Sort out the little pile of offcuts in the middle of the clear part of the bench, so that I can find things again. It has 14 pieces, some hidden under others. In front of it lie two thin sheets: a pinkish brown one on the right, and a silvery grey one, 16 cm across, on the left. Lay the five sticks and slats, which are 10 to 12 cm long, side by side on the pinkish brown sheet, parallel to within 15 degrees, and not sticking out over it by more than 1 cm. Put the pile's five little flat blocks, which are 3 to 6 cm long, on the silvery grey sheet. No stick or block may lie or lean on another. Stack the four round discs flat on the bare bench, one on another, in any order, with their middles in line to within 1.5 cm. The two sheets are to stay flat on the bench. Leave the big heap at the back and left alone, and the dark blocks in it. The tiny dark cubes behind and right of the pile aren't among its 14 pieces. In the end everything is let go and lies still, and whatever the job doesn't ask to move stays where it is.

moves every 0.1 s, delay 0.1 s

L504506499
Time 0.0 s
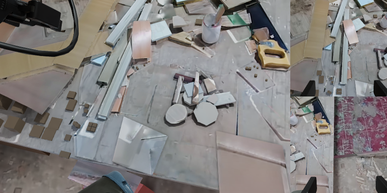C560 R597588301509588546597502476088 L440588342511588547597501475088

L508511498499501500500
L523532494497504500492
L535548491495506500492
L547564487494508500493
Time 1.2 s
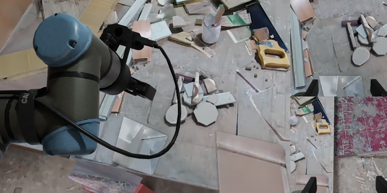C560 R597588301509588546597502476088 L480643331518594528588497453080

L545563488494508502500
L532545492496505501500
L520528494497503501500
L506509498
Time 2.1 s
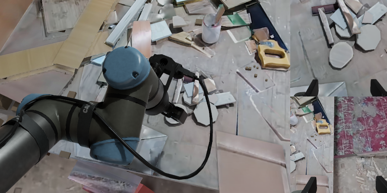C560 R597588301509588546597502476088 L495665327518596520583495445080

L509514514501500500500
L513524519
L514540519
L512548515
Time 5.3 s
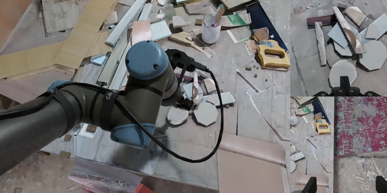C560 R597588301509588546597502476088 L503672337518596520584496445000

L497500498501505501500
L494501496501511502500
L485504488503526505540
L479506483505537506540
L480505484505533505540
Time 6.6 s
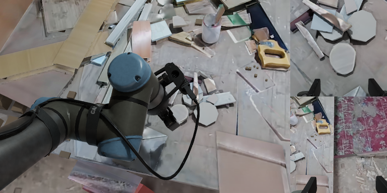C560 R597588301509588546597502476088 L495674331520596518550506414075

hold
L503502502
L507504504
L515515510
L520524514501500500500
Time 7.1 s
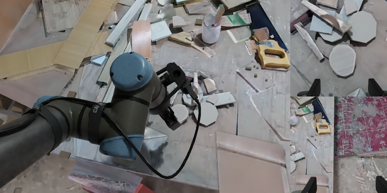C560 R597588301509588546597502476088 L497675332520596518550506414075

L518533513
L513534510
L507529506
L505523503
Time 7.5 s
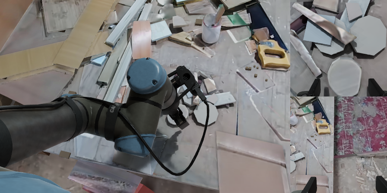C560 R597588301509588546597502476088 L502686336520596519550507413075

L503512501
L502508500
L501502500500499500493
L501501500500499500493
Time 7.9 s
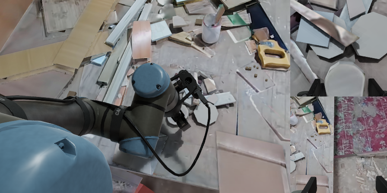C560 R597588301509588546597502476088 L503691337520596518550507413075

L501500500500499500475
L501500500500500500481
L500499500500500500482
L500498500500500500491
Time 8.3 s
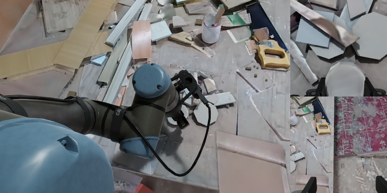C560 R597588301509588546597502476088 L503691337519596519550507414058

L500486500500500500491
L500474500500500500491
L500458501
L500452501
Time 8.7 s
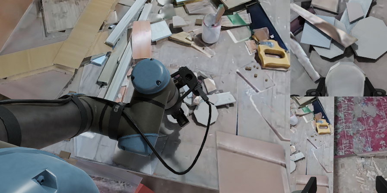C560 R597588301509588546597502476088 L503685337519596518550506414058

L501461501
L500475500
L500491500
L500495500
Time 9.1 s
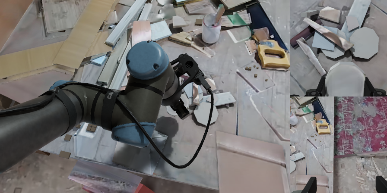C560 R597588301509588546597502476088 L503673337519596518550506414058

hold
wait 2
L502500494499500501490
L503500487497500503490
L510500461492500508490
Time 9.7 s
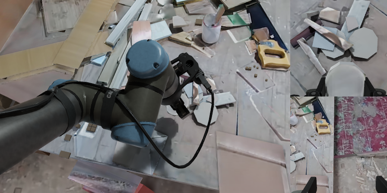C560 R597588301509588546597502476088 L504673336519597518550506414058

L515500442487501513490
L517506437487501514490
L514513448489501512490
L508535471494500507490
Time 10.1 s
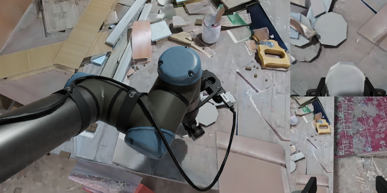C560 R597588301509588546597502476088 L508674317505600504549501413058

L504550487497500503490
L499551499
L499538498
L500520499
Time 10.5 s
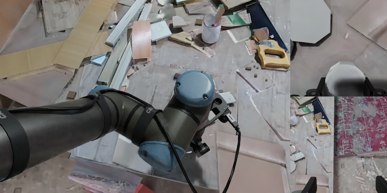C560 R597588301509588546597502476088 L510690312500600500548500413058

L500511499
L500503500500500500514
L500502499500500500508
L500501499499500500508
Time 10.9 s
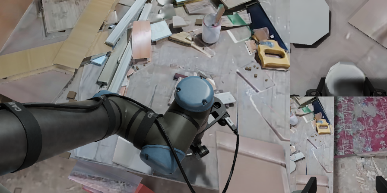C560 R597588301509588546597502476088 L510693312500600500548500413062

hold
hold
hold
hold
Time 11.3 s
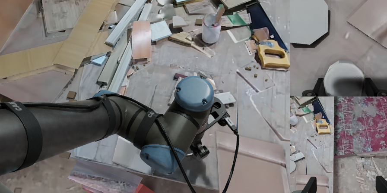C560 R597588301509588546597502476088 L510693312500600499549499413066

L500496501
L500491500
L501472503
L502455506500501501500
L508444529497502505486
L513446548494504510486
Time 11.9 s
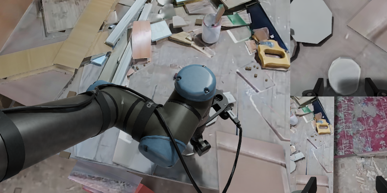C560 R597588301509588546597502476088 L510680315498600498548499412065

L520463569491505514471
L521479574490506516483
L523494579490506516485
L522497579490506516500
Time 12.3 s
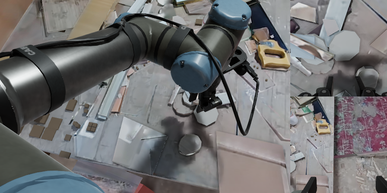C560 R597588301509588546597502476088 L517670337482598489544498410036

L522500578491506516500
L522500578491506517500
L518501562493505514500
L514500546494504510500
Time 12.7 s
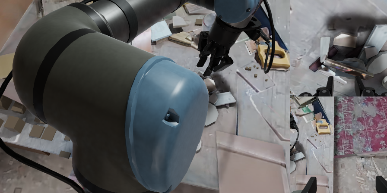C560 R597588301509588546597502476088 L526669369459589479537495407036

L506501521497502505500
L503500510
hold
hold
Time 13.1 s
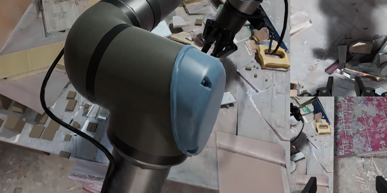C560 R597588301509588546597502476088 L527669375455587478536494407036

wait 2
L502504500
L504507500
L505521499
L504531498
L496538494
L489536492
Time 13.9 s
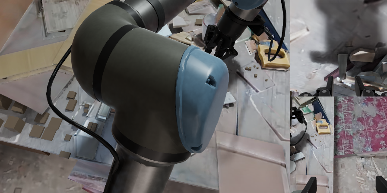C560 R597588301509588546597502476088 L528677374455587478536495407036

L487528492
L489518496
L494508498
L496504499
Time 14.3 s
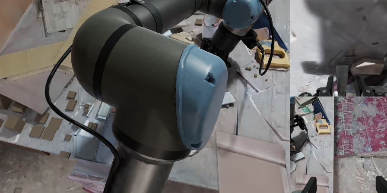C560 R597588301509588546597502476088 L525687372455586477536495407036

L498500500500501500493
L498500501500501500493
L499499501500500500474
L500498501500500500481
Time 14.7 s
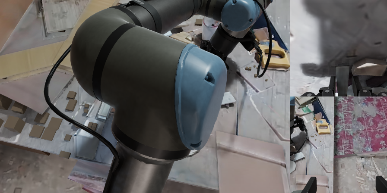C560 R597588301509588546597502476088 L524688372455586478536495407029

L500498500500500500481
L500498500500500499492
L500487500500500499492
L500475500500500500492
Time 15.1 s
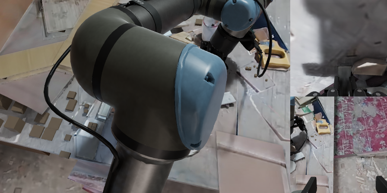C560 R597588301509588546597502476088 L524687372455586478536494407017

L500460500
L500454501
L501463500
L501476500
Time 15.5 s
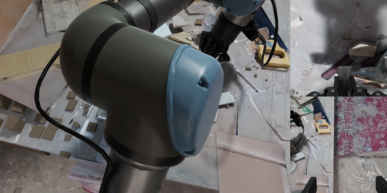C560 R597588301509588546597502476088 L524673372455586477536494407017

L501491500
L501495500
L501498500
hold
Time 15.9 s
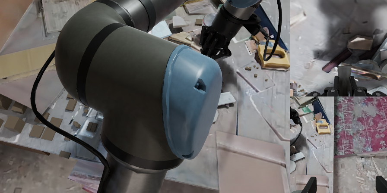C560 R597588301509588546597502476088 L524671372455586478536494407017

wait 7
L495500495501497497490
L491500490502494495490
L473501471508482487490
L460501457512474482490
L446500443518466477490
